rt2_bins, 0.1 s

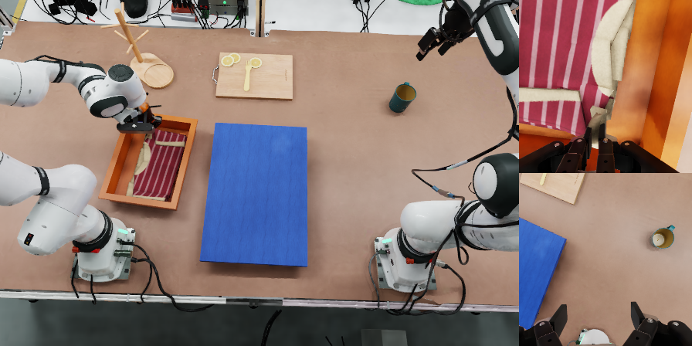R 437 -472 504, -4 16 -99, 41 -90 -16, 79. L 415 426 68, 2 4 -100, -3 100 4, 12. Camera -276 0 1282, 40 -1 -92, 3 -100 2

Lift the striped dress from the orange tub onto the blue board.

0 128 128 128 128 128 128 29 128 128 128 128 128 128 255
